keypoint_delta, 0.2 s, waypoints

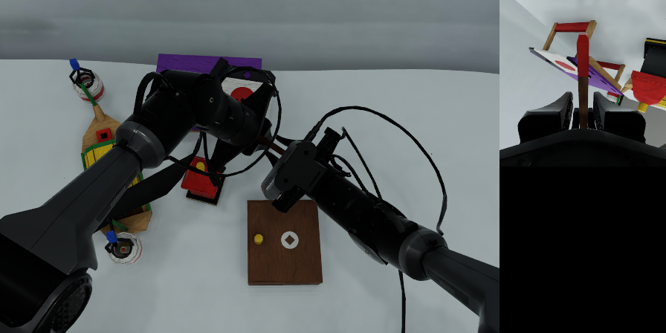R 46 646 279, -57 44 70, -58 39 -72, 23. L 20 631 290, 42 89 16, -57 40 -72, 9. Camera 791, 0 93 36, 100 0 0

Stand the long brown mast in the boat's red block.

R500499500503500503497504497 L500498498505496507495504493
